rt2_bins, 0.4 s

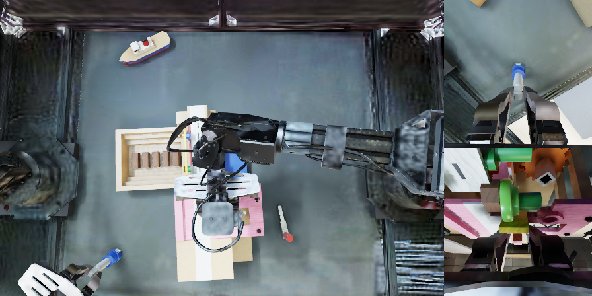R -71 8 156, -71 -1 -70, 4 -100 -2, 21. L -196 268 128, 4 1 -100, -60 -80 -3, 11. Camera 0 1 699, 12 0 -99, 1 -100 0

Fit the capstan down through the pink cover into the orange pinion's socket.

0 128 128 128 128 128 128 167 132 113 143 118 116 122 255
